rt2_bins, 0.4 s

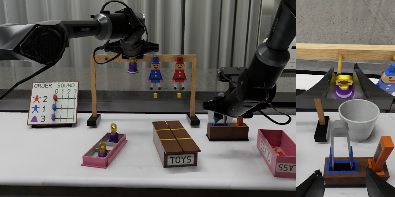R 462 -250 96, 85 5 -52, 6 -100 0, 50. L 598 20 237, 90 5 -43, 6 -100 0, 19. Camera -271 -71 323, 97 5 -25, 5 -100 0

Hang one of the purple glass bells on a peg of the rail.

0 128 128 128 128 128 128 126 128 128 128 128 128 128 220
